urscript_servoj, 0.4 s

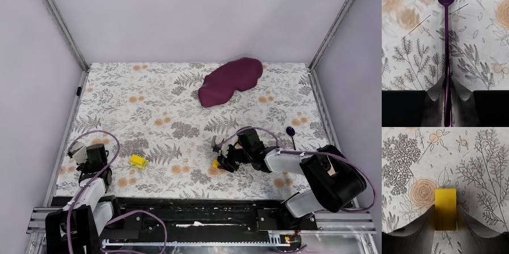R joints 32 85 27 8 -32 -31, 214 -82 26, 19 74 -65, 97 -26 -1, 25. L joints 11 55 8 -1 -31 -31, 191 421 19, 46 62 -64, 81 -59 2, 8. Camera -175 25 969, 51 1 -86, 0 -100 -1
servoj([0.5575, 1.4882, 0.4642, 0.1474, -0.5508, -0.5377]) # right
rq_move(181) # right
servoj([0.1878, 0.9609, 0.1368, -0.0204, -0.5424, -0.5441]) # left
rq_move(232) # left

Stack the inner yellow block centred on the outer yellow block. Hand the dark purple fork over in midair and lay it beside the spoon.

servoj([0.5802, 1.3653, 0.5744, -0.0852, -0.5284, -0.5166]) # right
rq_move(255) # right
servoj([0.2081, 0.8011, 0.2589, -0.3072, -0.5146, -0.5021]) # left
rq_move(255) # left
